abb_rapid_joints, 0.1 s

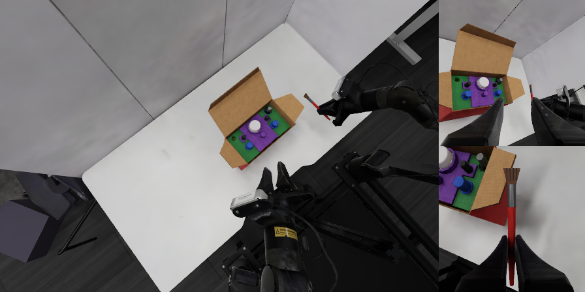R joints 3 65 -58 20 61 -23, 271 -235 261, 44 34 -83, 35 -92 -19, 7. L joints -54 65 -85 10 53 -57, 235 75 462, 64 -61 -47, -21 -72 66, 30. Camera 280 197 948, 15 -13 -98, -62 -78 1
T_ROB_R: MoveAbsJ [2.6,65.2,-57.7,20.3,60.7,-22.8], vmax, fine, tool0;
T_ROB_R: g_MoveTo 7.3;
T_ROB_L: MoveAbsJ [-53.9,64.5,-85.2,10.3,53.1,-56.7], vmax, fine, tool0;
T_ROB_L: g_MoveTo 30.2;

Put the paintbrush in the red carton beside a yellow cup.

T_ROB_R: MoveAbsJ [7.1,64.6,-62.0,23.3,62.0,-26.0], vmax, fine, tool0;
T_ROB_R: g_MoveTo 0.0;
T_ROB_L: MoveAbsJ [-55.5,65.7,-87.0,11.9,53.0,-59.4], vmax, fine, tool0;
T_ROB_L: g_MoveTo 30.7;
